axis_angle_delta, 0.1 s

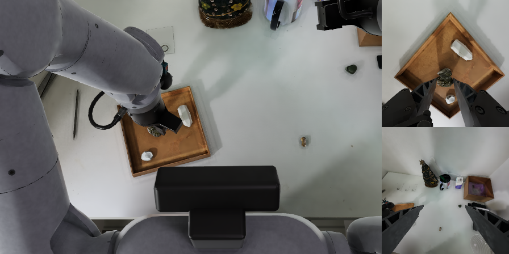R 365 -192 327, 61 11 -79, 16 -99 -1, 82. L 305 136 26, 0 0 -100, -52 -85 1, 33. Camera -32 -4 856, 38 7 -92, 1 -100 -7

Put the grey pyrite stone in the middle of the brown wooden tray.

left position: 0.3 -0.9 -0.6; rotation: 0.25 0.00 -0.97 1.7; gripper: 2.7
